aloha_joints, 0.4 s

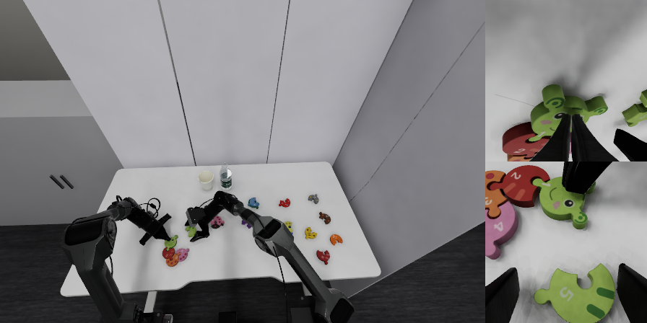R joints 41 154 -128 51 63 -94, 329 178 21, -29 68 -67, 92 39 -1, 74. L joints 13 117 -65 -31 65 -9, 303 269 27, -19 -51 -84, 67 -69 27, 0. Camera -81 -15 880, 69 -4 -72, -5 -100 1
[0.227, 2.046, -1.131, -0.540, 1.132, -0.158, 0.00, 0.722, 2.692, -2.240, 0.894, 1.094, -1.646, 0.75]

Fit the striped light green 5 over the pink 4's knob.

[0.222, 2.051, -1.126, -0.531, 1.119, -0.161, 0.00, 0.726, 2.708, -2.256, 0.884, 1.078, -1.635, 0.67]
